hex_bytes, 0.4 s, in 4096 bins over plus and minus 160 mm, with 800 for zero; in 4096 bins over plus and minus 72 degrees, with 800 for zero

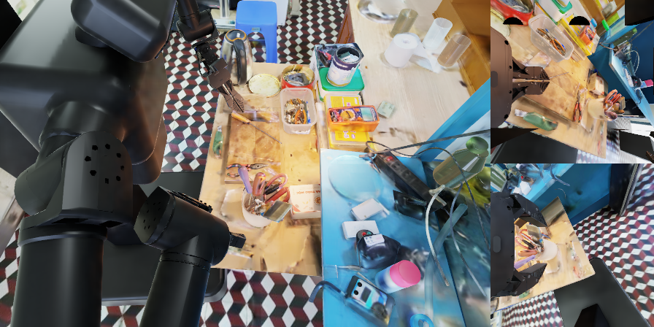R -46 717 232, 37 91 20, -82 21 54, 96. L -15 814 742, 57 68 -46, -79 29 -54, 3. Camera 929, 0 85 52, 100 0 0

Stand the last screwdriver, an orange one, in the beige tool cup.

8008008008008008001AA6797E07618847B655B7D7
